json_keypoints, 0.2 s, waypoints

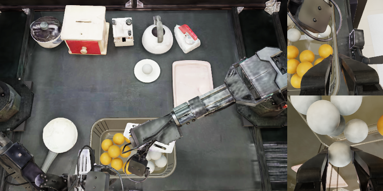R -129 -66 61, 19 -23 -95, 39 91 -14, 31. L -258 64 127, 6 -71 -71, -100 1 -9, 7. Camera -294 -12 867, 35 -2 -93, -3 -100 1
{"right": {"points": [-152.1, -38.2, 175.1, -139.1, -89.1, 64.2, -119.0, -42.7, 57.0]}, "left": {"points": [-265.3, 148.5, 211.4, -271.7, 64.0, 125.5, -245.1, 63.7, 127.9]}}

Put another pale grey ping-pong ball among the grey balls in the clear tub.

{"right": {"points": [-152.4, -38.9, 180.3, -135.7, -79.5, 67.5, -123.4, -50.7, 63.4]}, "left": {"points": [-265.5, 148.6, 211.3, -268.3, 63.9, 125.7, -248.4, 63.7, 127.6]}}
